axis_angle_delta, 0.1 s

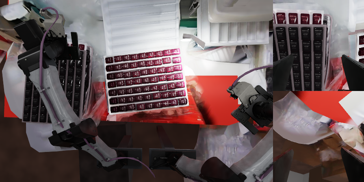R 228 -395 281, -2 1 -100, 73 -68 -2, 87. L 491 328 259, 51 3 -86, -5 -100 -6, 86. Camera 295 -2 939, 4 6 -100, 0 -100 -6

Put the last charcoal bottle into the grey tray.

right position: 0.0 0.0 0.0; gripper: 8.7
left position: -0.3 -0.2 2.9; rotation: 0.37 -0.93 0.00 2.7; gripper: 8.7
